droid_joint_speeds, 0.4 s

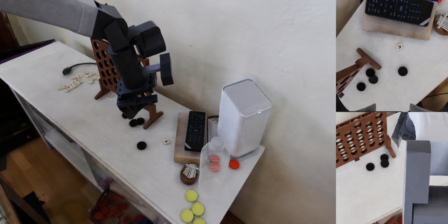R joints -23 137 111 -51 -1 20, 440 -171 150, 20 -7 -98, -67 -74 -9, 58. Camera 192 -574 573, 51 51 -69, 70 -71 -1

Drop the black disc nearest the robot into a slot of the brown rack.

[-0.07, 0.67, 0.90, -0.51, 0.00, 0.22, 0.20]
